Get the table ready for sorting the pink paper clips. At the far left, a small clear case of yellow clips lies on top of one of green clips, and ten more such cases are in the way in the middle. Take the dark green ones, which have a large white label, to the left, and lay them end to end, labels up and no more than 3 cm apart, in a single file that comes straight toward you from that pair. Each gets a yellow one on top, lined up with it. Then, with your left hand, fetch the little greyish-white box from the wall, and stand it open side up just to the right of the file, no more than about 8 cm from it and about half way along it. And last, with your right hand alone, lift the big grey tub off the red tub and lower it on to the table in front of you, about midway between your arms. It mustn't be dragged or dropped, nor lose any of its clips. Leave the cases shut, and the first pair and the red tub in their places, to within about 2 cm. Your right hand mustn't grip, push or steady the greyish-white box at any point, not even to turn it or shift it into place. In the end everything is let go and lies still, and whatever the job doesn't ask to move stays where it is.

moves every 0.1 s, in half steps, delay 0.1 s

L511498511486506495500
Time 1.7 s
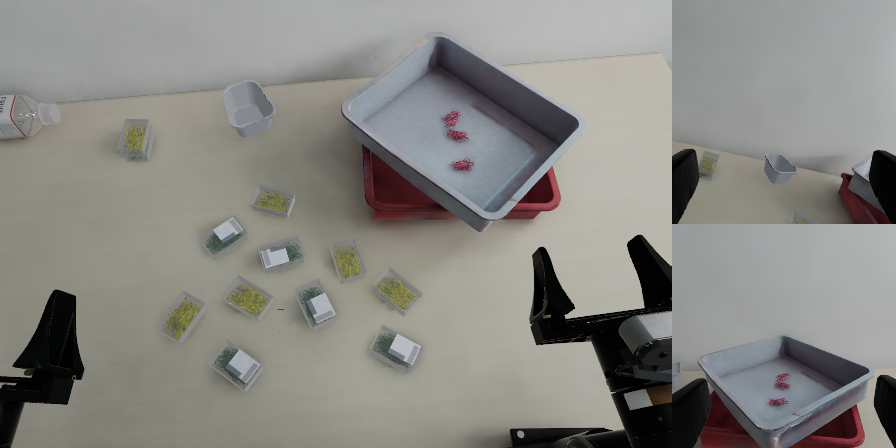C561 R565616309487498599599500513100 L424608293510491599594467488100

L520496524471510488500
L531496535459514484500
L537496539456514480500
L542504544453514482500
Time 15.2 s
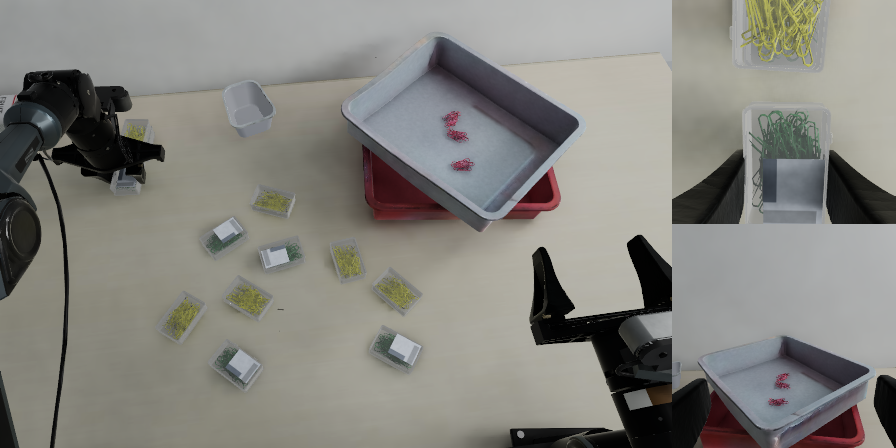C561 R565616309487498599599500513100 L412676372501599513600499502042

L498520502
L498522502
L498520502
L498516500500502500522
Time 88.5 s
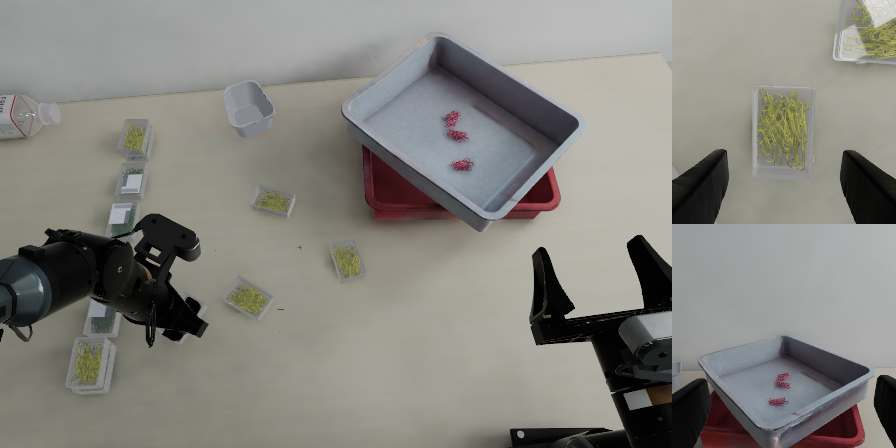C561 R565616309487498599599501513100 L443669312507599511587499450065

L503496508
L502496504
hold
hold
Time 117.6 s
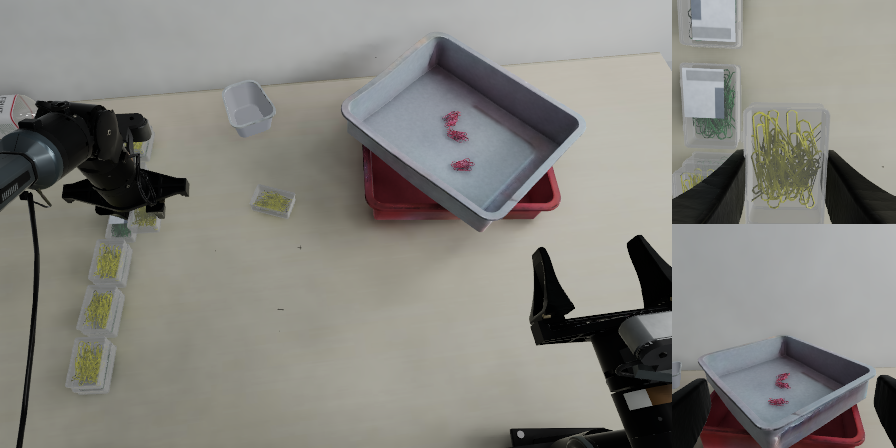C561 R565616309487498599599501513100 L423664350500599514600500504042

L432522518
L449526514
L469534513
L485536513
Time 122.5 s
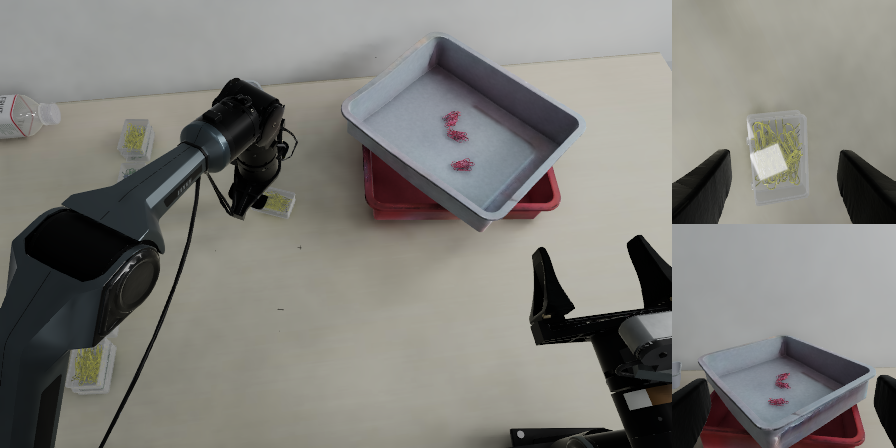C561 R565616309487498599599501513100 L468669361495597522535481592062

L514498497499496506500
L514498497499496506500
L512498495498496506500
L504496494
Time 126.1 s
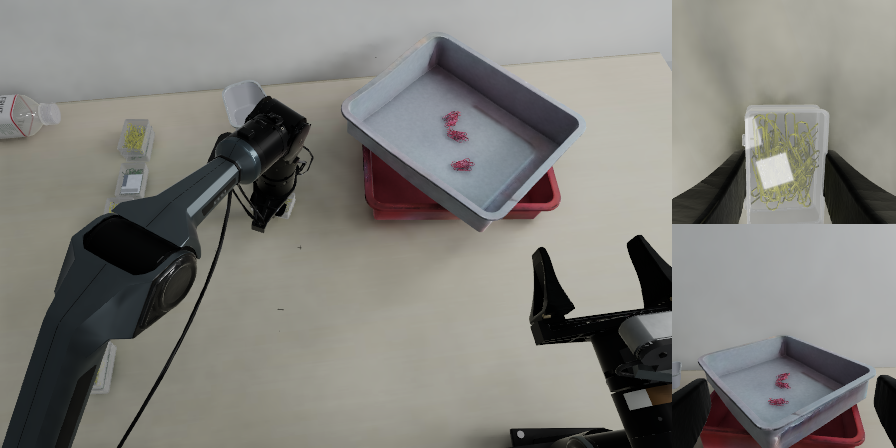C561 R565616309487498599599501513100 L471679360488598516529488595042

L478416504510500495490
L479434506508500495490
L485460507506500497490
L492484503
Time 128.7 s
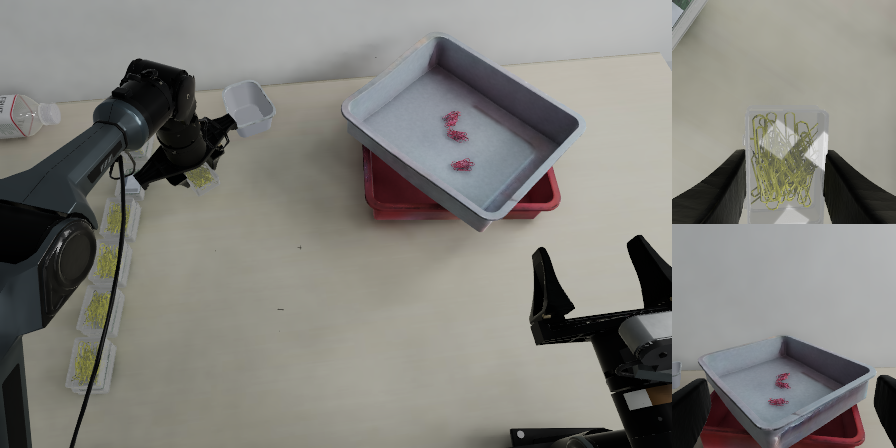C561 R565616309487498599599501513100 L439666367497598518583492556042

L439494507496550506490
L441494507496550506490
L441492507495550508490
L441492509495550508490
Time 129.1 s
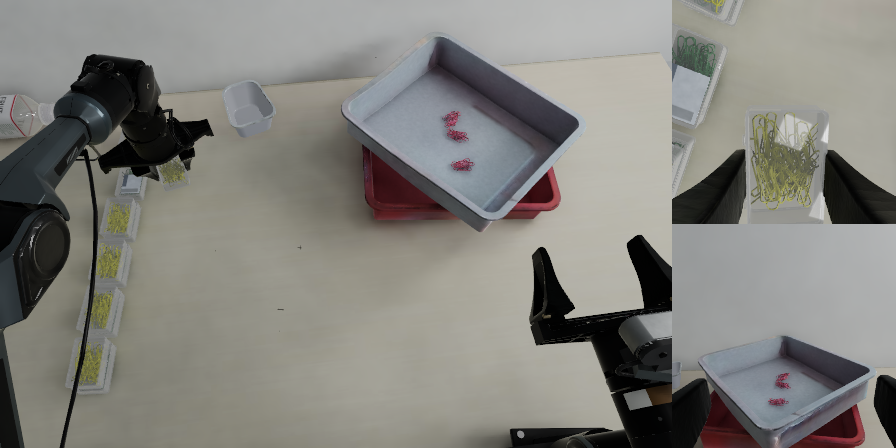C561 R565616309487498599599501513100 L429665370499599517595496531042

L439494509493550507490
L433502508494544505490
L431512506492538503490
L452516502494524501490
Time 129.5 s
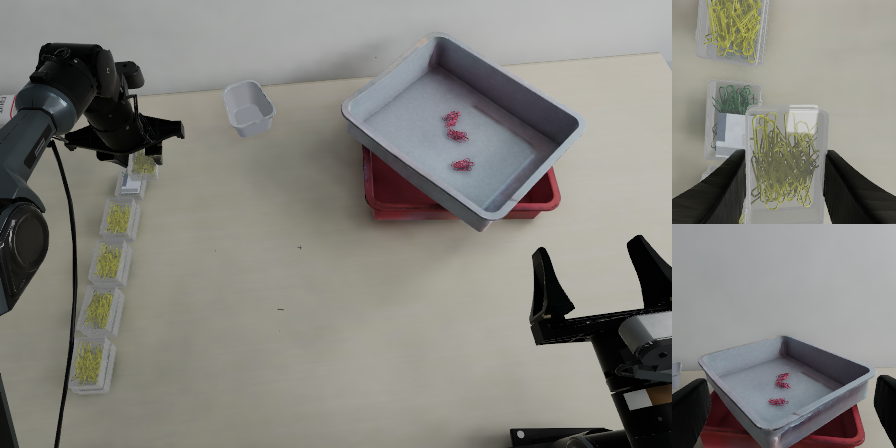C561 R565616309487498599599501513100 L419663373500599516600499506042

L462528501494512501490
L472536500496504500490
L478540502
L482536504
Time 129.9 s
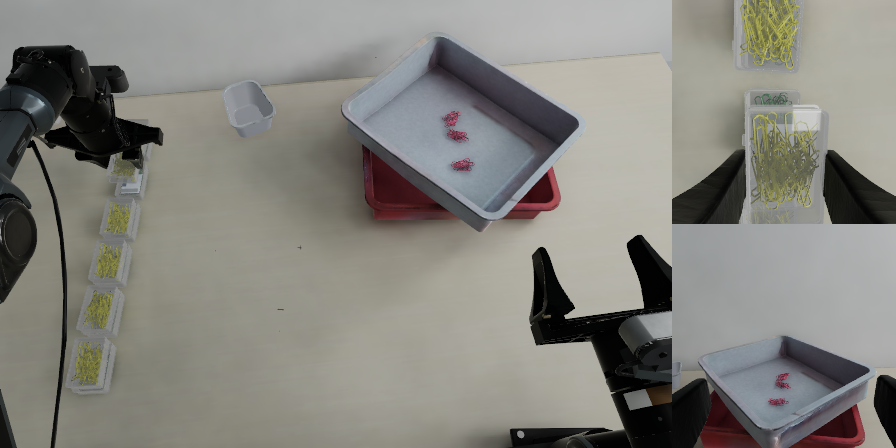C561 R565616309487498599599501513100 L413666373500599514600499501042

L488536503
L494534499
L500534500
L502532498
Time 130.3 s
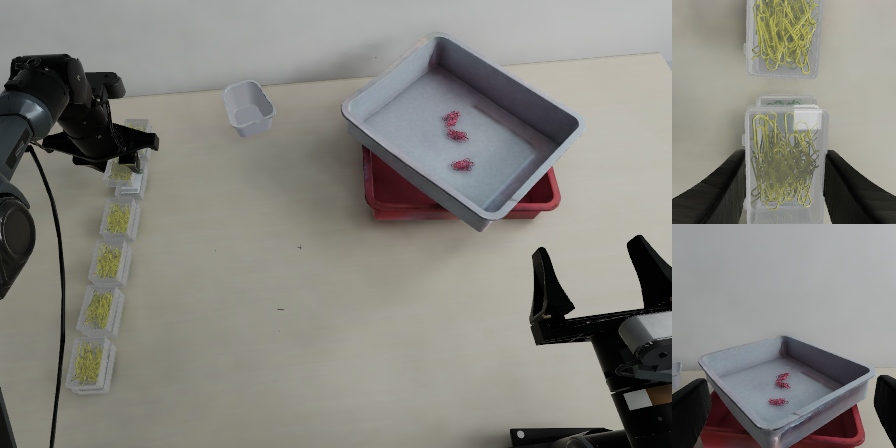C561 R565616309487498599599501513100 L411670373501599514600499501042

L502532498
L502532498
L502530498
L502524498498500500521
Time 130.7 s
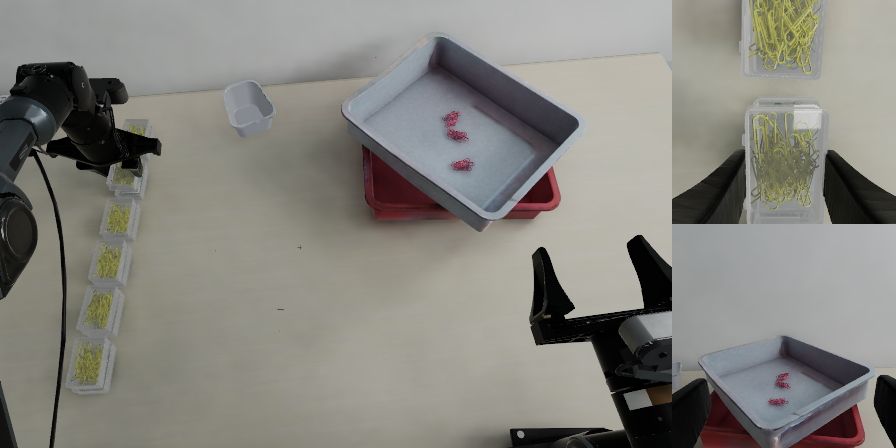C561 R565616309487498599599501513100 L411672373501599514600499500042

L502518498498500500521
L502514498498500500518
L502514498
L502514498
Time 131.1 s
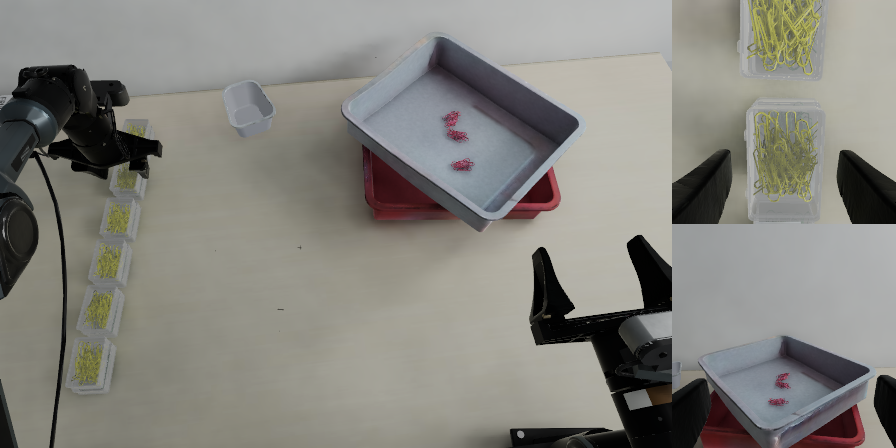C561 R565616309487498599599501513100 L411673373501599515600499500061

L502514498
L500510498
L500504500
hold
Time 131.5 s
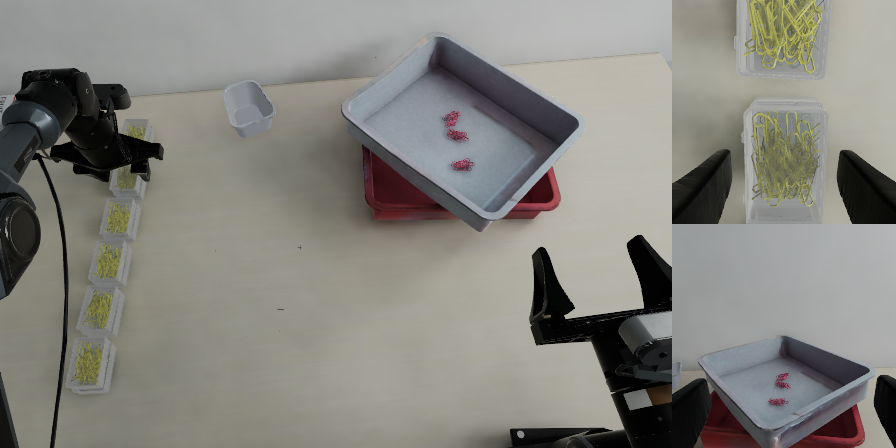C561 R565616309487498599599501513100 L411675373501599514600499500061

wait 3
L500476500
L500454500
L515432507504496498500
L529416516508494499500
L550424528516488497495
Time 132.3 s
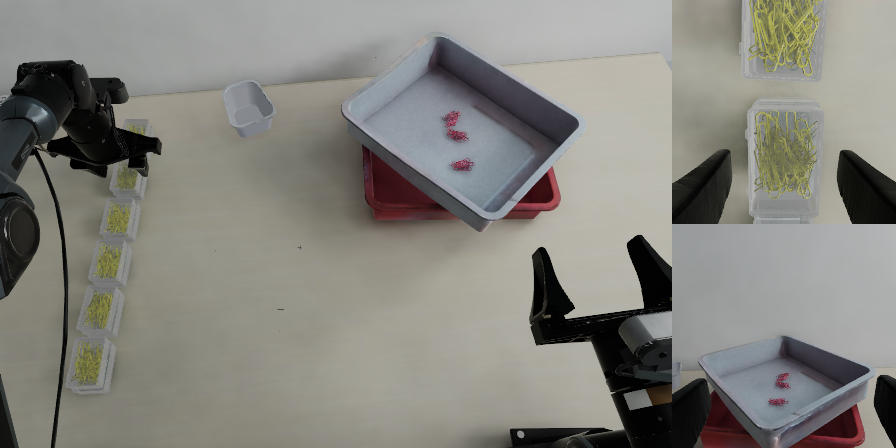C561 R565616309487498599599501513100 L411669374501599514600499502061

L569440538518486496495
L581460543523482494490
L582472549527480494493
L578480549529480494500
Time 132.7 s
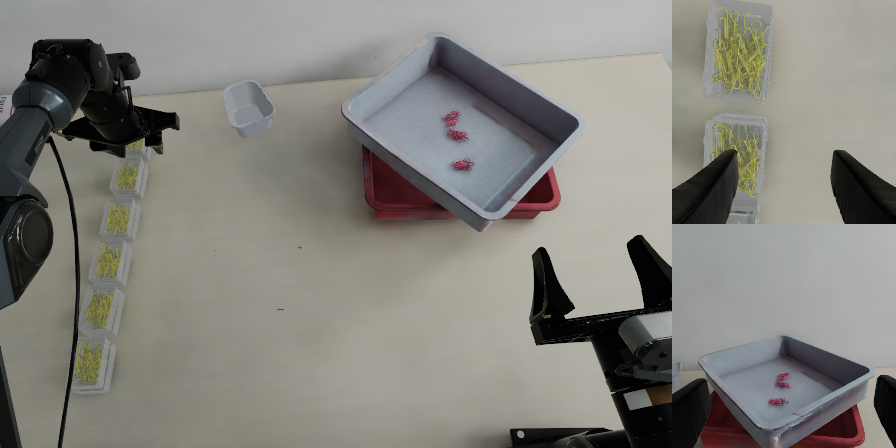C561 R565616309487498599599501513100 L423663380502597524599495511051

L576484549528480496493
L576486549526480496493
L572490546526480496500
L570492546524480496500
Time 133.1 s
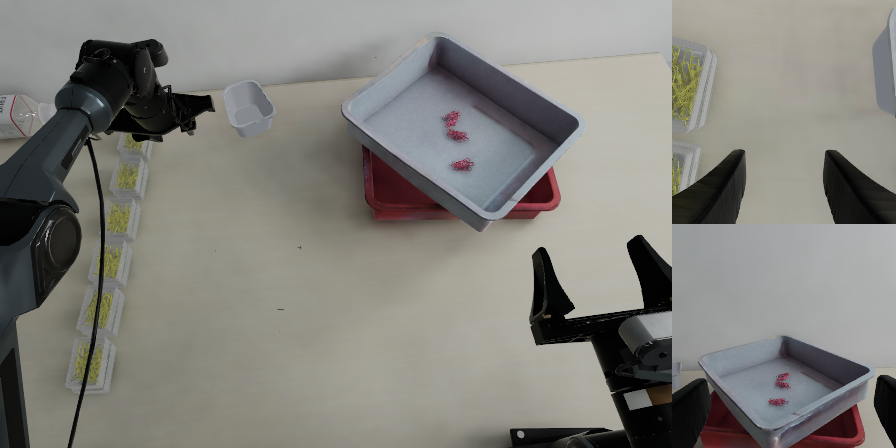C561 R565616309487498599599501513100 L435661387501593538597490521045

L563490543524482498500
L555488539520486498500
L545488532518488498500
L536490527516490499500
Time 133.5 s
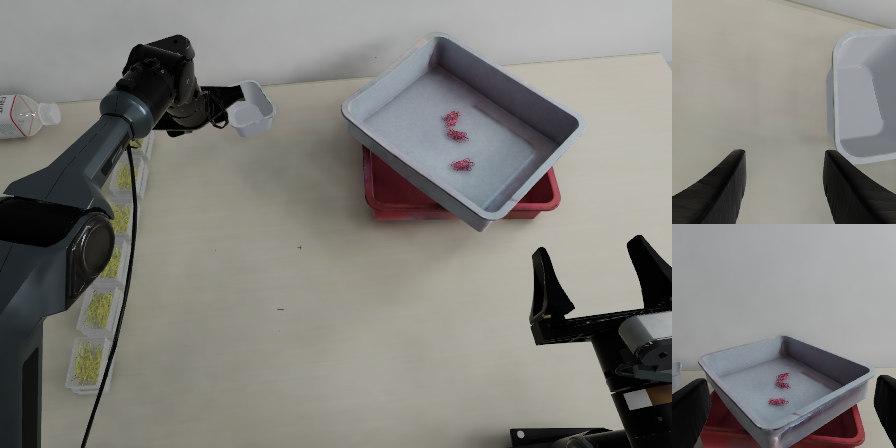C561 R565616309487498599599501513100 L445661392499588547595486528045

L523490518512494501500
L519490516508496501500
L519488516506498501500
L519490516506498501500
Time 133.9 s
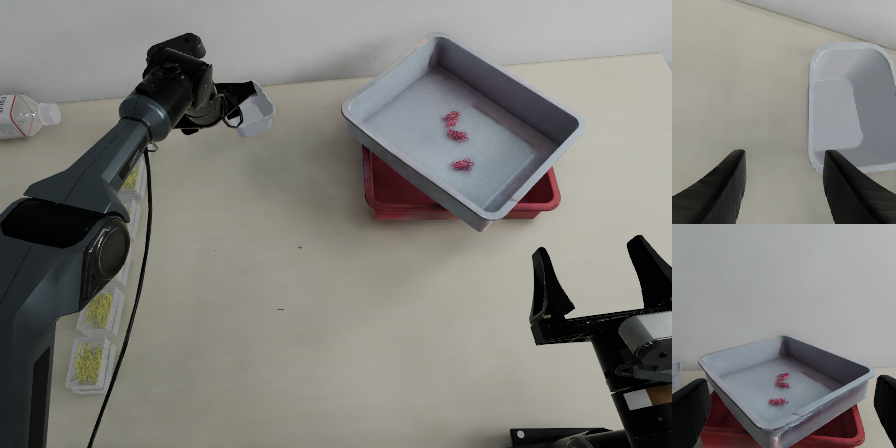C561 R565616309487498599599501513100 L448661395498586551594484531045

L519492510
L517494507
L517494507502498502500
L514494505
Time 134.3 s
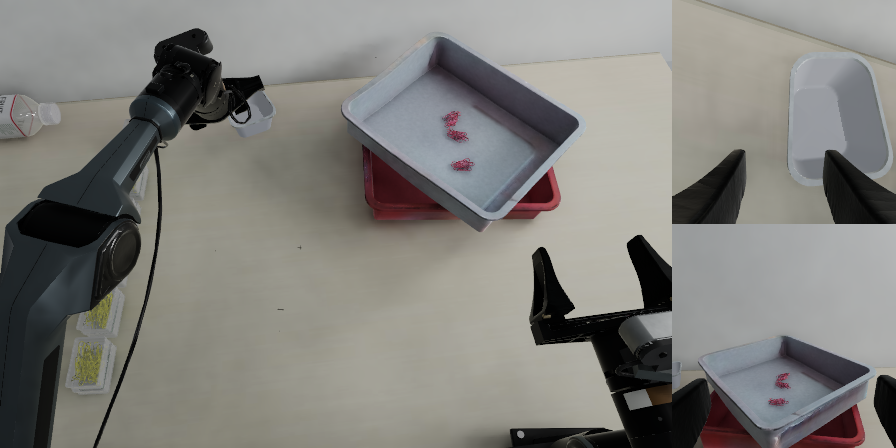C561 R565616309487498599599501513100 L450661397498585552594483531045

L510494503
L506494501
L502494500
L502494498
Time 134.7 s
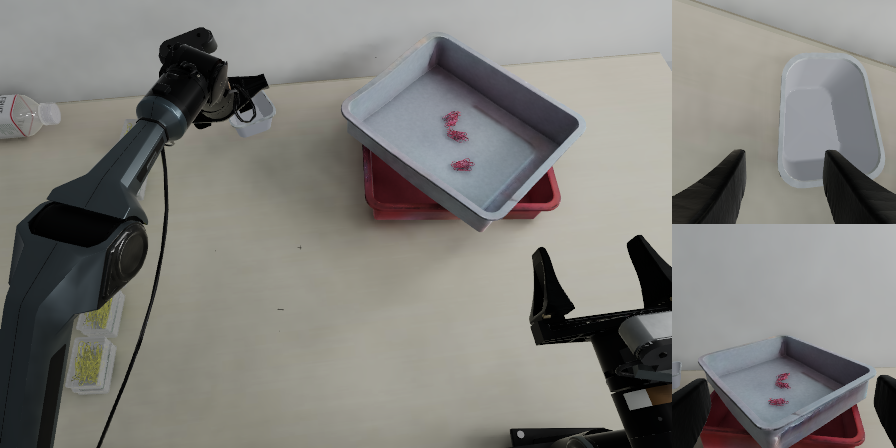C561 R565616309487498599599501513100 L451661397498585552593483532045

L502494498
L502494498
L502494500
L500494500
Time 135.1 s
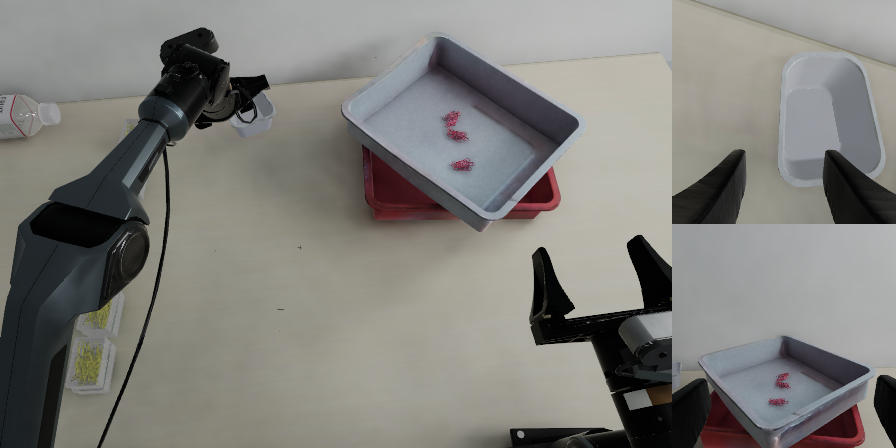C561 R565616309487498599599501513100 L452661397497585552593484532045

L500496500
hold
hold
L501522508502504500500
L502544518502506500500
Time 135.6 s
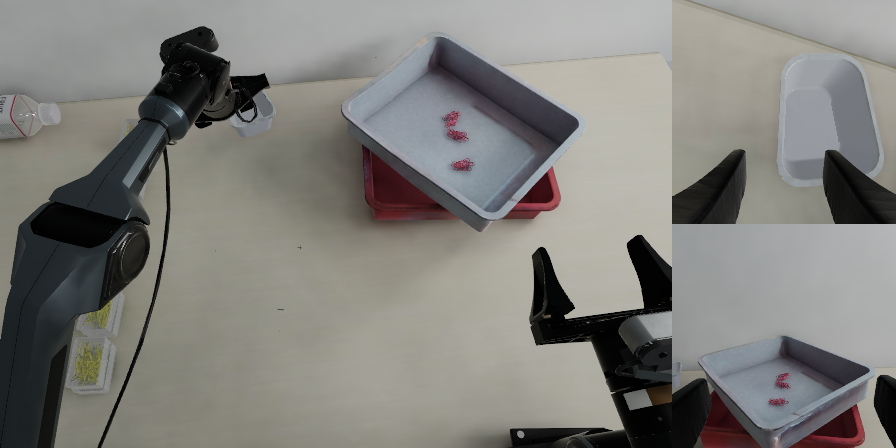C561 R565616309487498599599501513100 L452660397497585552593484532045

L501560530502506500500
L499572536500506500500
L497554530
L494536520
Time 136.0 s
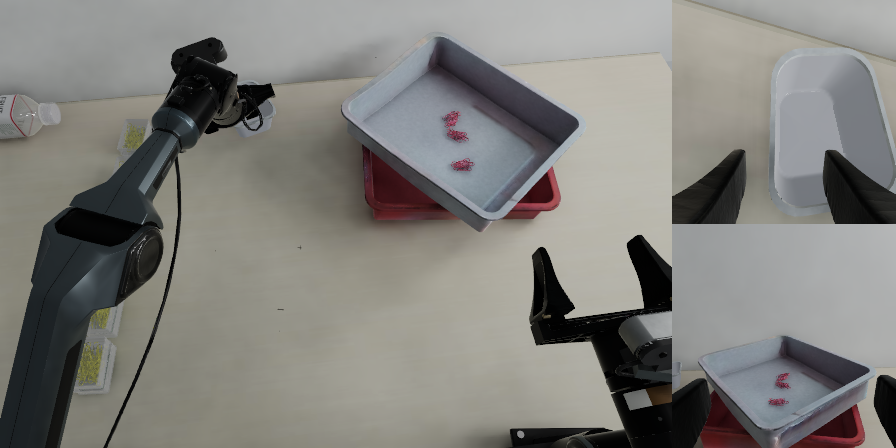C561 R565616309487498599599501513100 L453670402498584554595485528045

L493518509498500498494
L494508505498500498494
L494506503498500498486
L494506501498500498489
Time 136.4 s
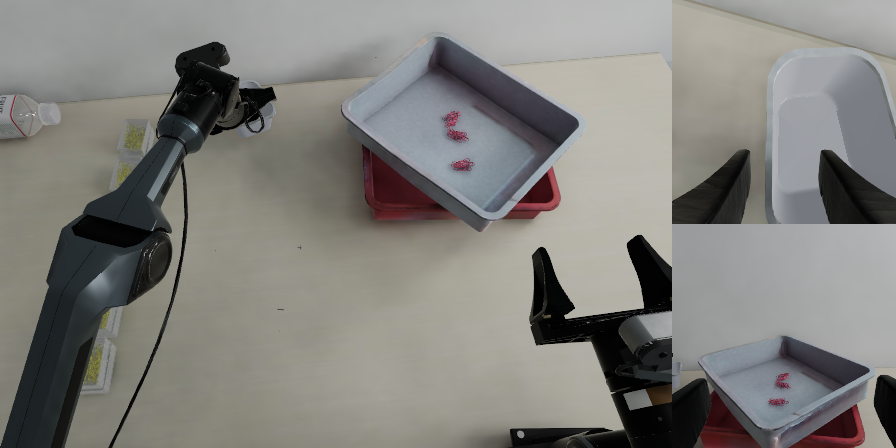C561 R565616309487498599599501513100 L453671403498584554595485528034

L494508499498500498494
L494508499
L494508499
L496504502
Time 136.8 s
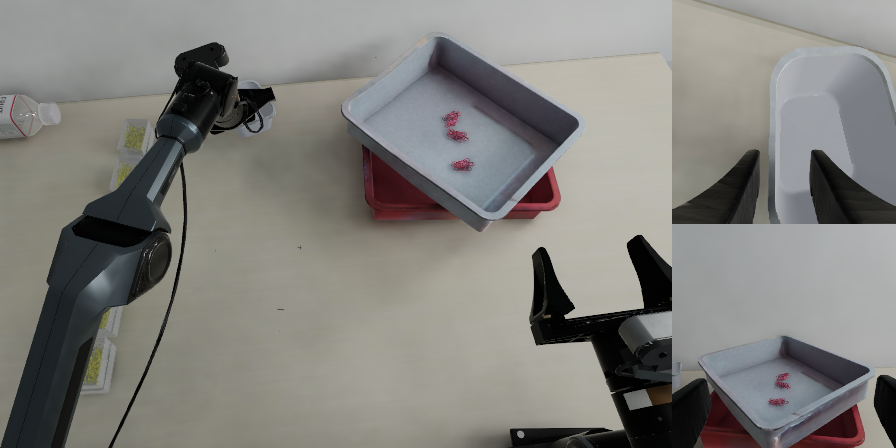C561 R565616309487498599599501513100 L452672403498585553595484528029

L500502502500500500472
L502500502500500500472
L502500502500500500486
hold
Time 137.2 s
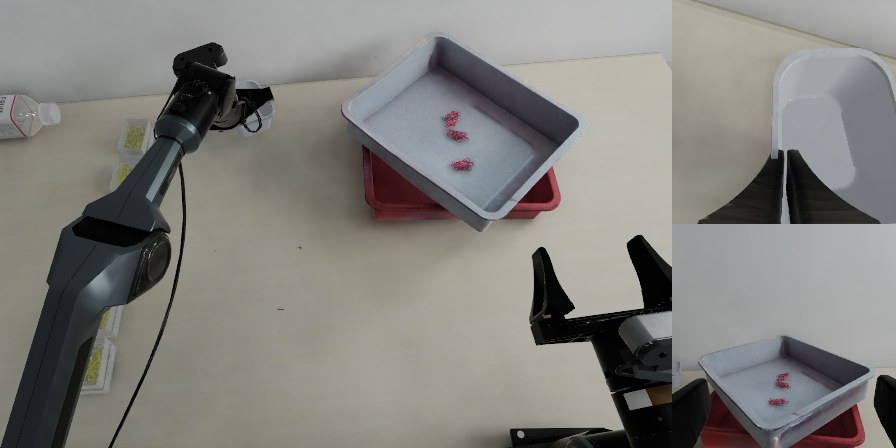C561 R565616309487498599599501513100 L452673404498585553595484528002

hold
hold
L498480496
L499462492
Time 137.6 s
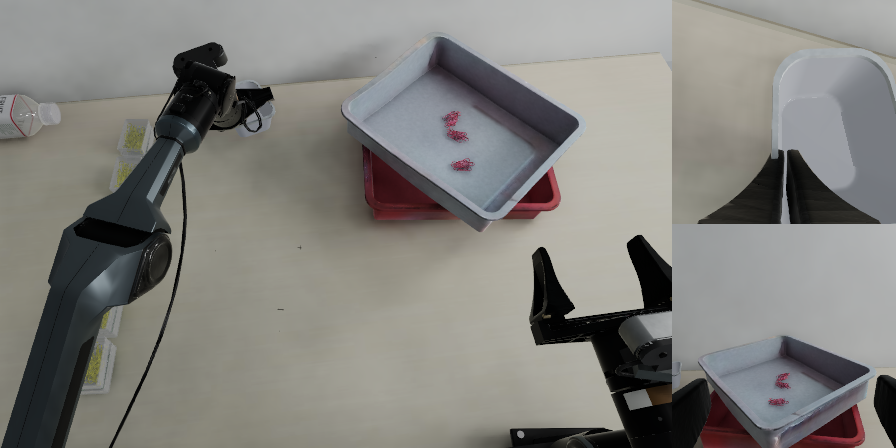C561 R565616309487498599599501513100 L452672403498585553595484528002

L490452473
L484442456
L488450471506500499499
L495462494510500497499
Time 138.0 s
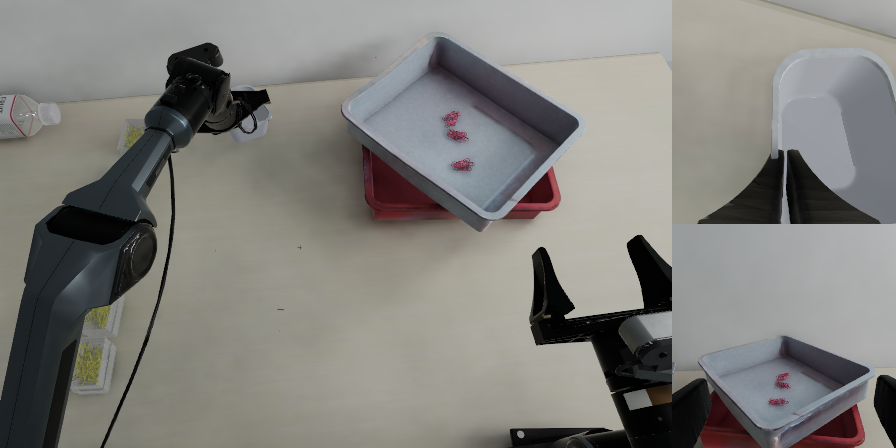C561 R565616309487498599599501513100 L451668397499587549595485528002

L495476508510498499499
L493484507506498501499
L493484507506498501499
L495482508506500501499
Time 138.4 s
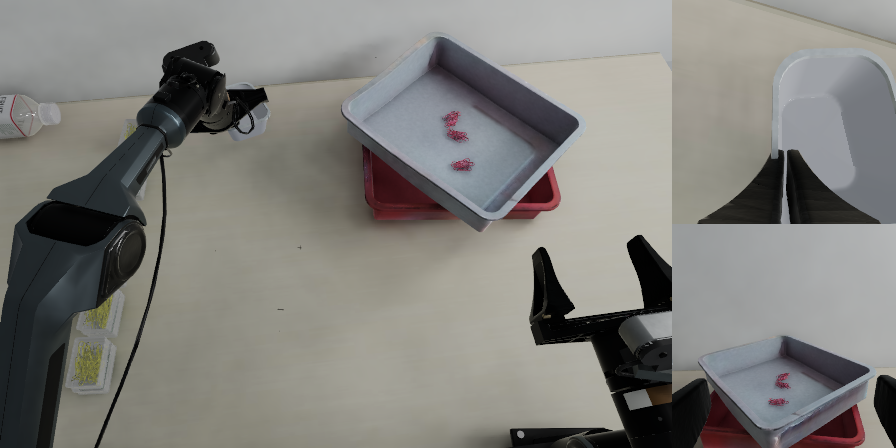C561 R565616309487498599599501513100 L451667397499586551595484528002

L495484508
L498488506
L498494502
hold
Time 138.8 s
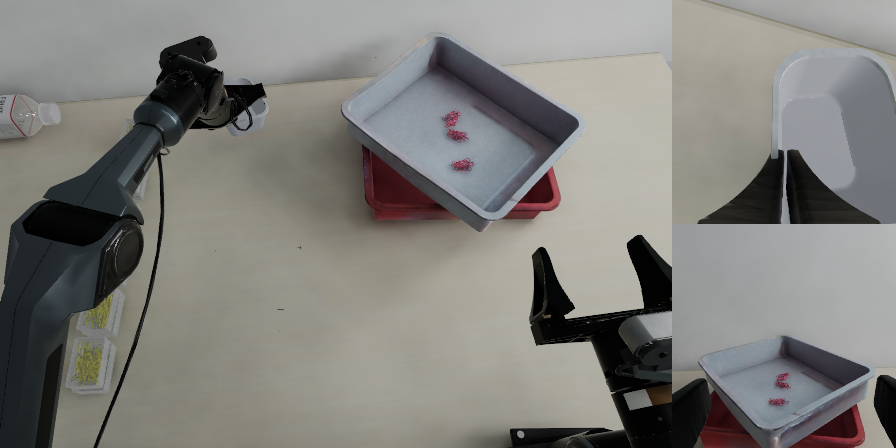C561 R565616309487498599599501513100 L450664398499585553595484528002

hold
hold
hold
L494502479500504500499
L485502459500508500499
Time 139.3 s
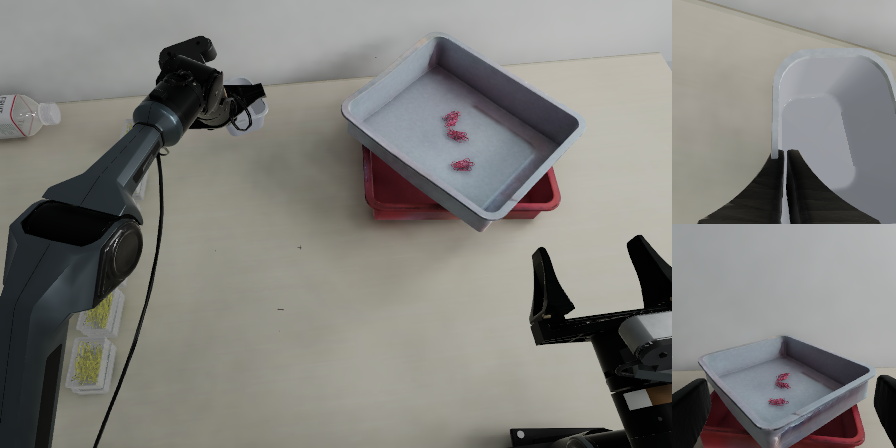C561 R565616309487498599599501513100 L450665396499585552595484528002

L479502440500522500499
L476500434502534500499
L476500430502542498499
L478502428502546498499
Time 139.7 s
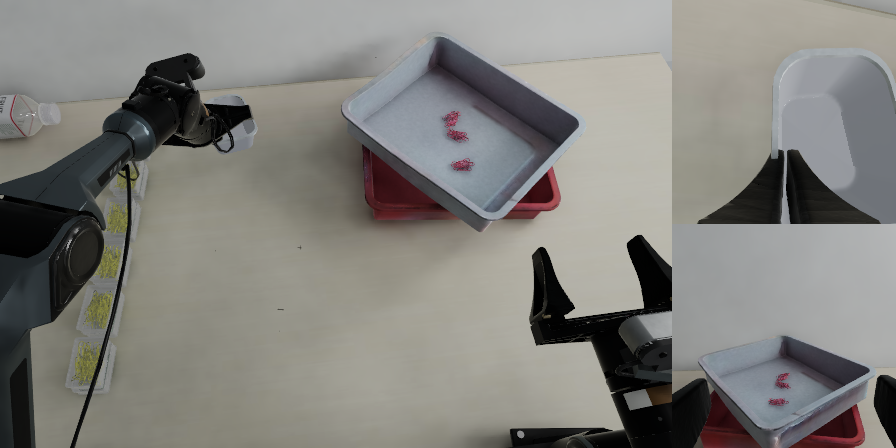C561 R565616309487498599599501513100 L445665385506586551598485513002

L480502426502546498499
L480502426502548498499
L480502426502548496499
L480502426502548496499
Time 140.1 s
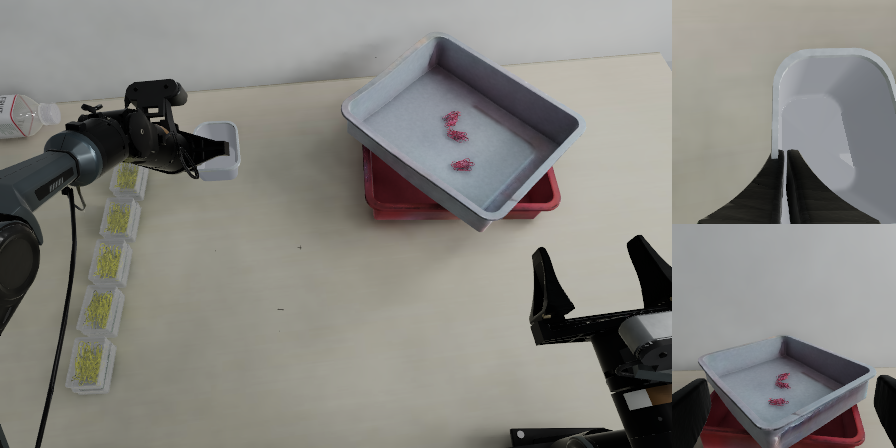C561 R565616309487498599599501513100 L441665373521585548598484487002

L480502424502546496499
L481502422502546498499
L483504418500548498499
L485504416498550496499
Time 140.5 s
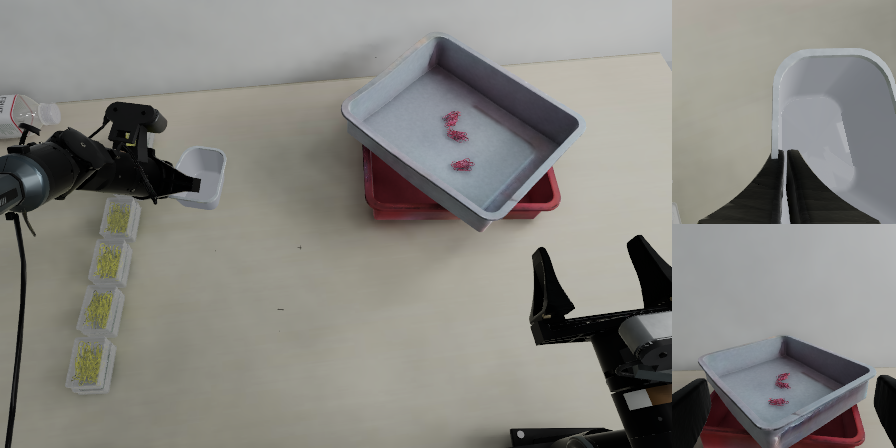C561 R565616309487498599599501513100 L436665361532585543592484464002

L487506415498546496499
L489508417497542494499
L497506440497530494499
L500510452499518494499
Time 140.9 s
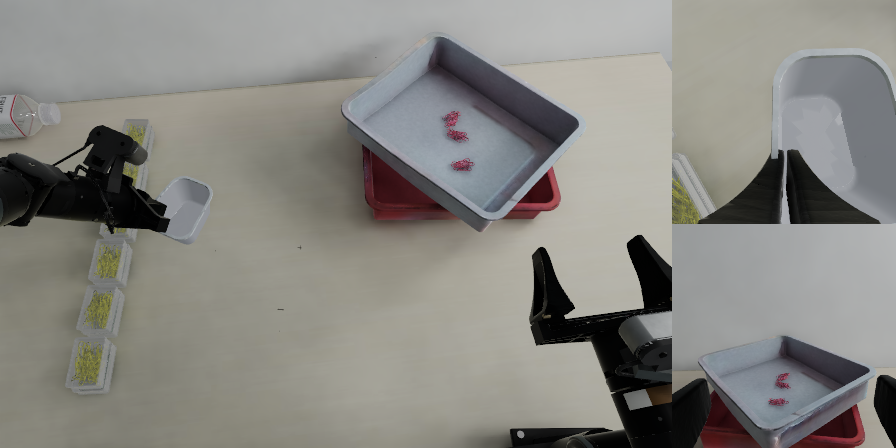C561 R565616309487498599599501513100 L432666349540585535582485444002

L502514458499508494499
L502518458499504494499
L501516466499502494499
L500516480
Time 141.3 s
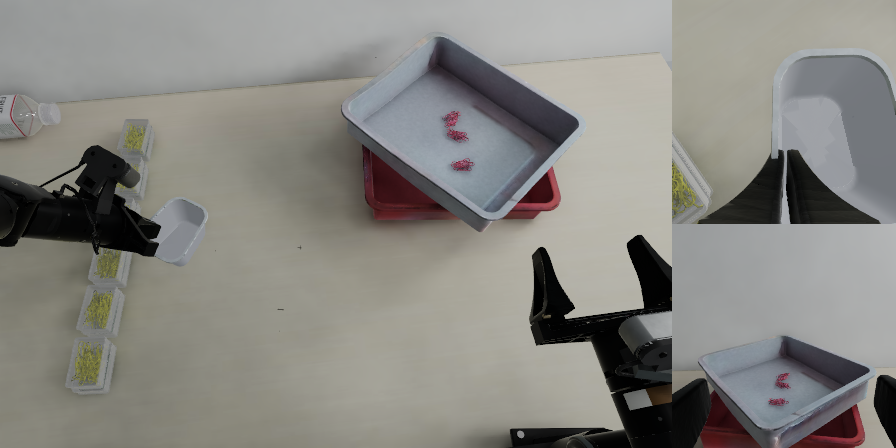C561 R565616309487498599599501513100 L431668343542585533580483442002

L503518490
L506518495
L508522497
L508526495
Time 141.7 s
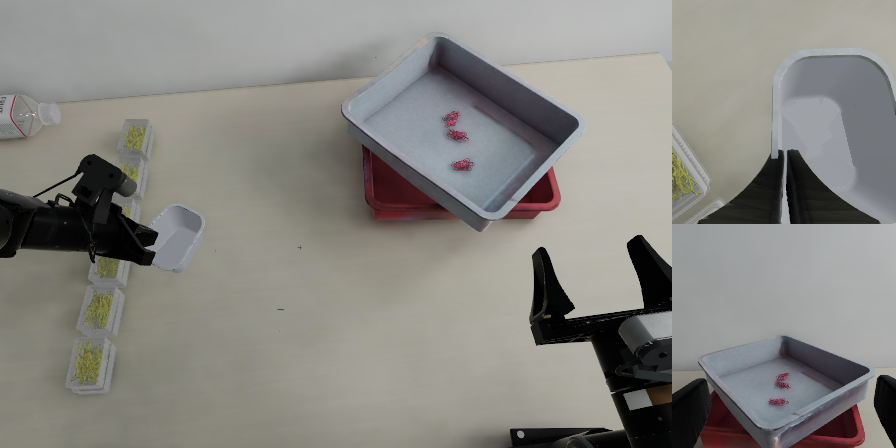C561 R565616309487498599599501513100 L430669342541584535580485441002

L507530493496500496499
L509526493496500496499
L509520493497500494529
L508514495497500494529
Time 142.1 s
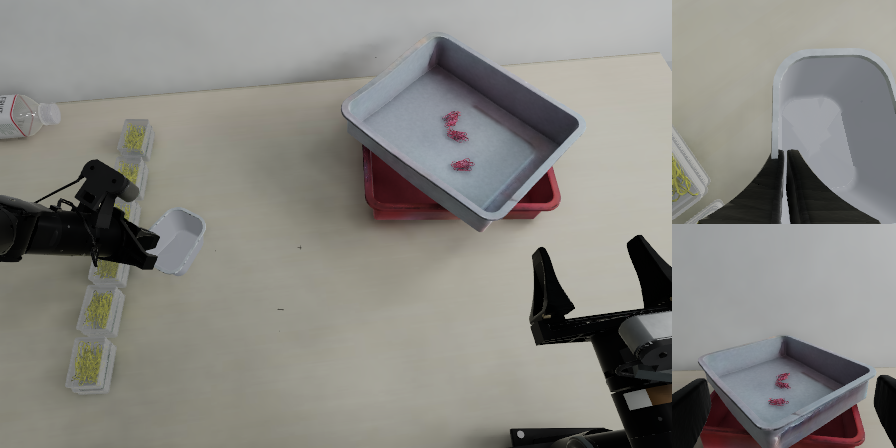C561 R565616309487498599599501513100 L430672342541584535580485441010

L508512495495500494520
L509514493495500494500
L511512493495500494500
L510508495496500496500
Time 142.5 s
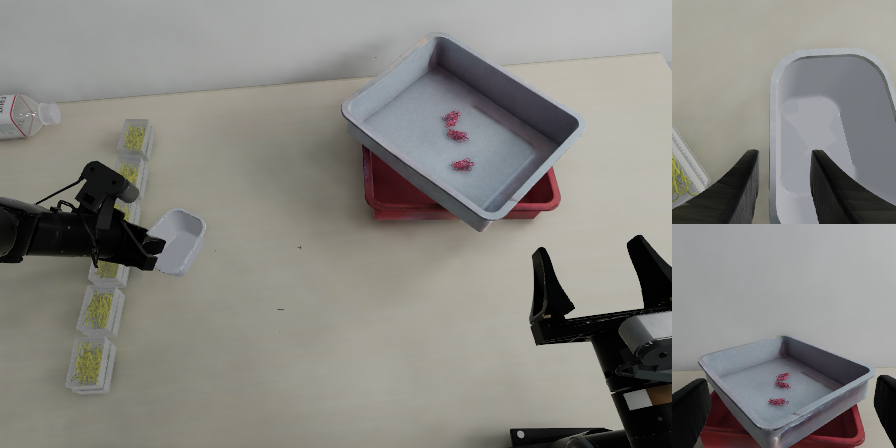C561 R565616309487498599599501513100 L430673342542584534580484442030

L508504495
L506502497
L504502496
L504500498
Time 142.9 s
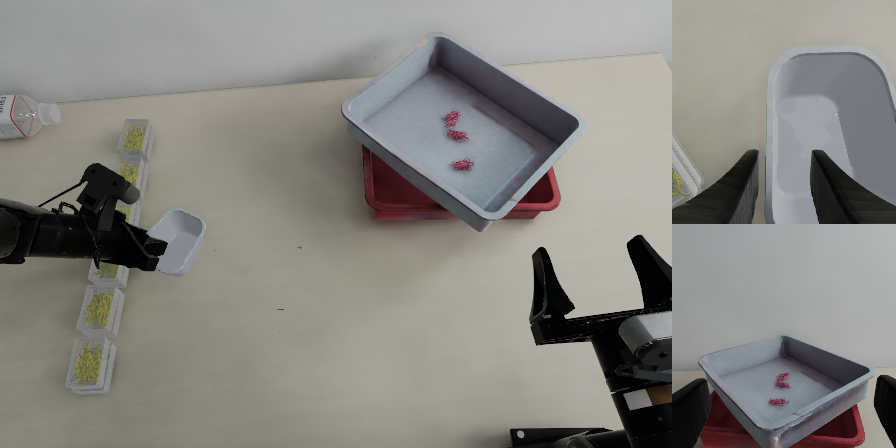C561 R565616309487498599599501513100 L431673341543584534580483442030

L502500498
hold
R491490511487496493500 L496478496
R482480523473492486500 L491458493
R475472532463488481500 L483432487500494502500
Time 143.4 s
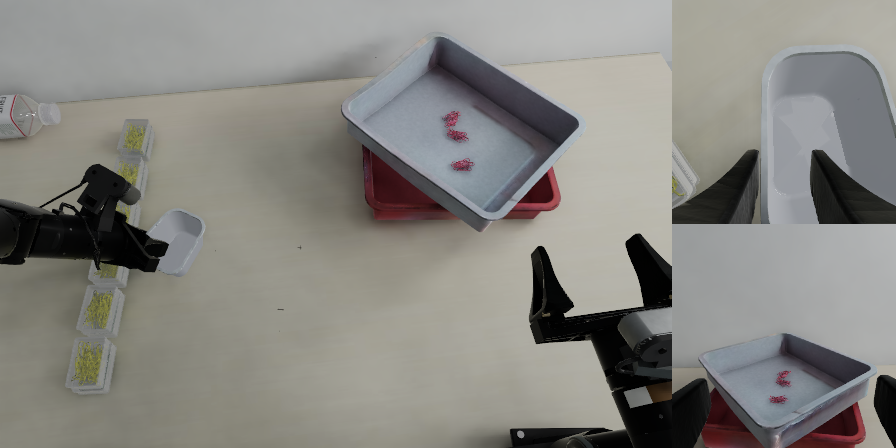C561 R564615310485504599599500515100 L431672340544584533579481442030

R473474538462488477500 L473416484500488504500
R479484530471490482500 L475430488502488504500
R477490538470490479500 L467440481499478508500
R472492546466488477500 L462446477499466512500
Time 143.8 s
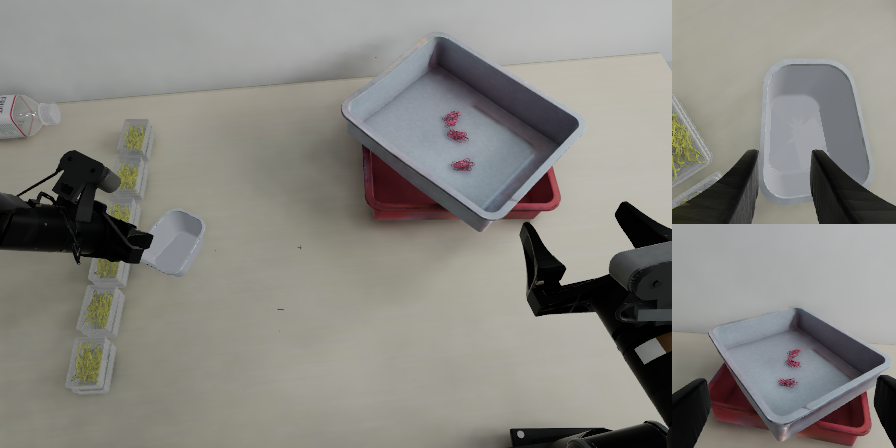C561 R560612316481524595598495521100 L428661338540584535583482447030

R465496557460484473494 L452446470497456514507
R463498561458484470494 L444446469499452516507
R460508565458484470487 L438448471501450516520
R456516567458484472490 L436450471503450516517
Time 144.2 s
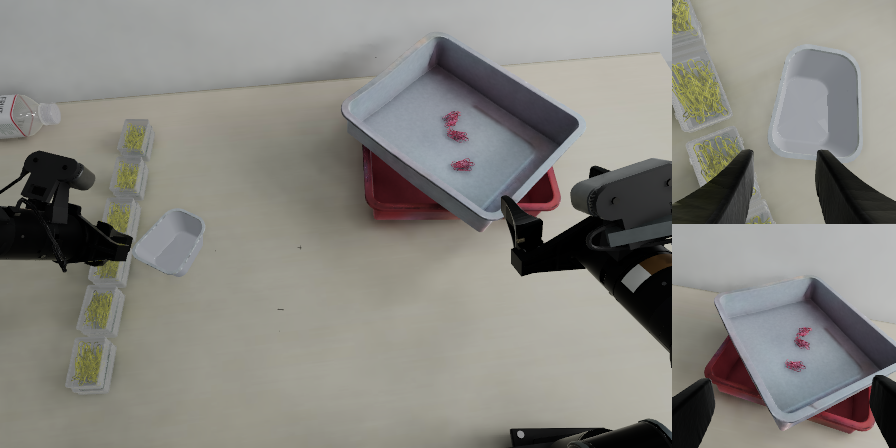C561 R554611326478547585594487532090 L421653331527588539594485469044

R458524567460484471486 L436450471503450516524
R458530567462482471490 L436448471502450518517
R459536563464482471486 L436446471502450518524
R457542561466484473490 L436446469503450516517
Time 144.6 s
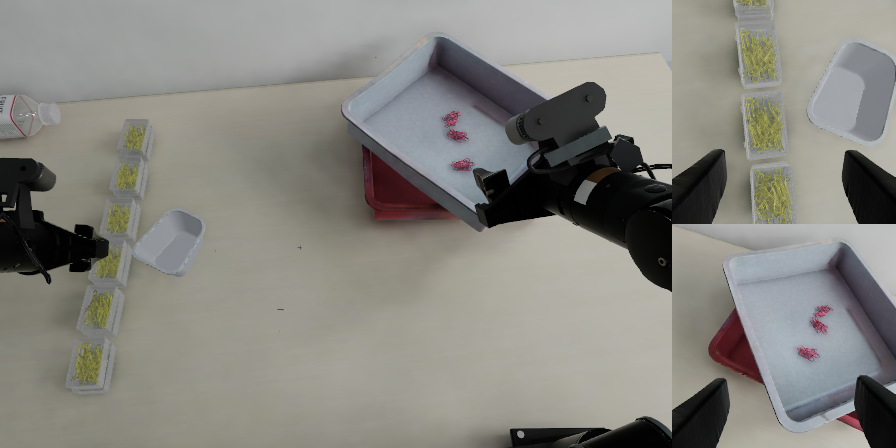C561 R546616337480569570588482543072 L411646325508590543600493496076

R457548555466484473486 L447450467501460514524
R459550553468484473490 L452454470501470510517
R460556547468484473488 L467464483503484508509
R460560545470484475492 L480472498505492506500
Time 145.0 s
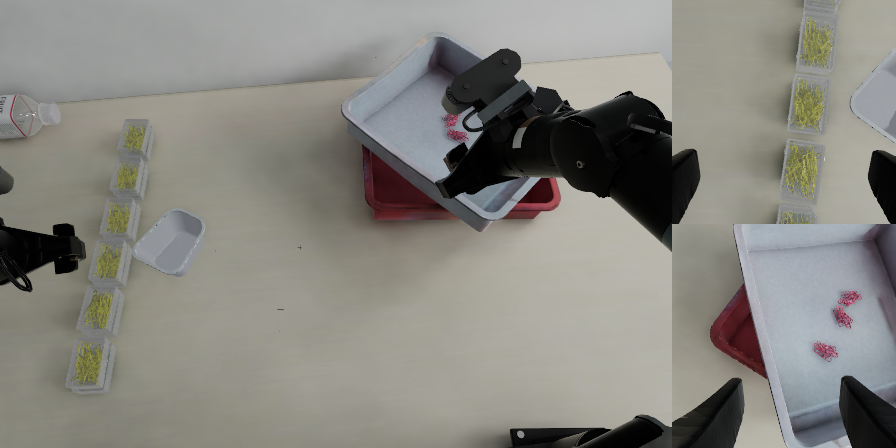C561 R539625346484583554582480554055 L404641319496591540599498514099

R465562539472486476500 L487478507508496505500
R469558532476486478500 L489480511508498505500
R478544522481490482500 L489480511508500505500
R483536517485490485500 L491480511508500505500
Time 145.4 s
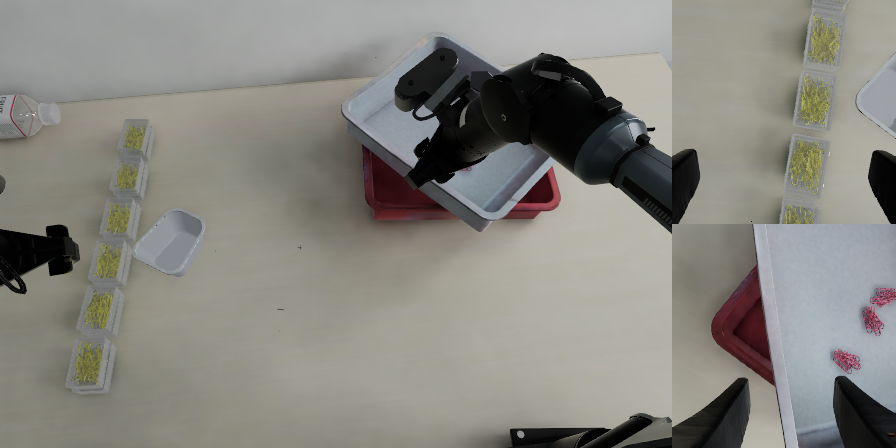C561 R533635352490591540576480562051 L404641319496591541599498515099

R487530513487492487500 L491482509508500505500
R489528509489492487500 L496488506506500502500
R491524507491494489500 L496494506
R496518506493494491500 L498496506
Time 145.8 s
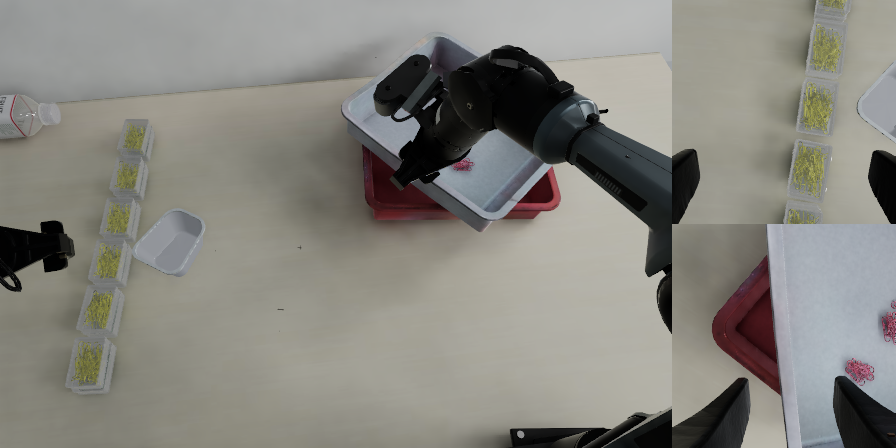C561 R530640354494594534573480566051 L403639319494590543599499515099

R496514506493496491500 L500498504
R496512506493496491500
R496514504493496493500
R498514504495496494500
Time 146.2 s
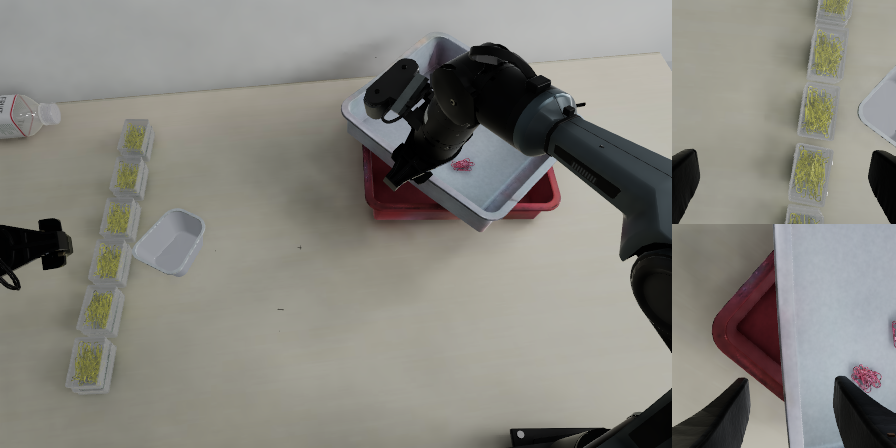C561 R529642355496595531571481568051 L402638320494590544599499515099

R500510502497496494500
R500504500498496496500
hold
R502498500
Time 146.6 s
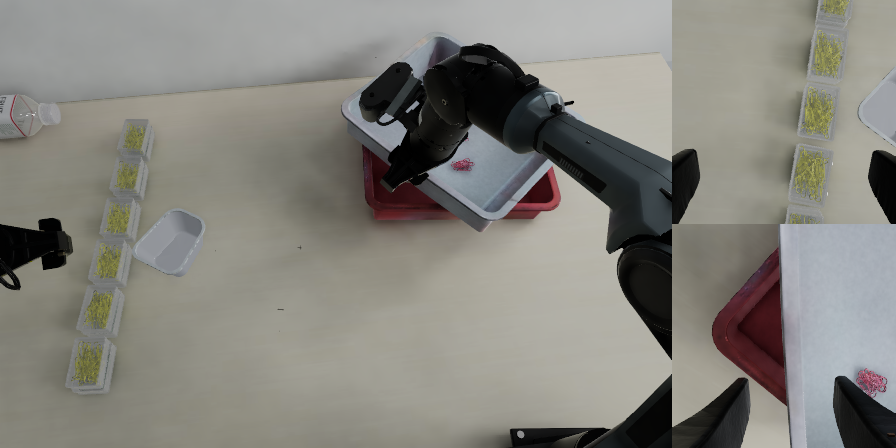C561 R529644355497595530570481569051 L402638320494590544599499515099

R504498500
R504498500
hold
hold
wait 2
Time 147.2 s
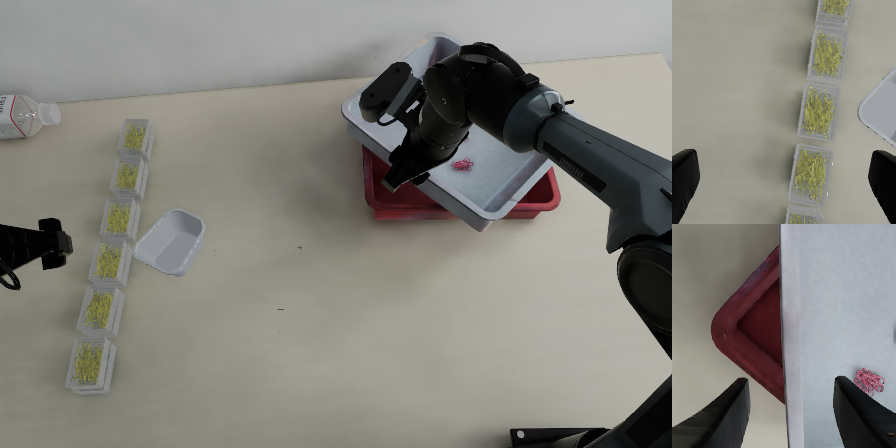C561 R529644355498595530569480569051 L402638320494590544599499515099

hold
R498518506500496500500
R497538512500492500500
R494554518500492500500
R496562520500494500500
